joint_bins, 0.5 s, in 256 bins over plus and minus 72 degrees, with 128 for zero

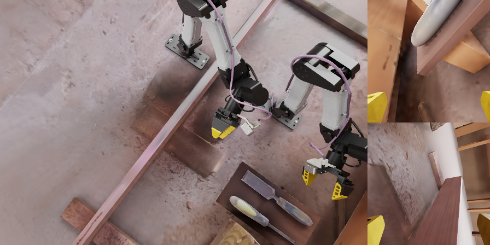R joints 72 93 48 12 60 -43, 256 83 161, 95 12 -28, 30 -26 92, 88. L joints 75 72 23 19 58 85, 208 469 138, 94 22 -26, -10 -56 -82, 90. Camera 411 41 954, -15 -10 -98, -57 82 0

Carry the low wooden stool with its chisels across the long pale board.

137 173 141 192 128 72 238 127 181 133 202 139 131 241
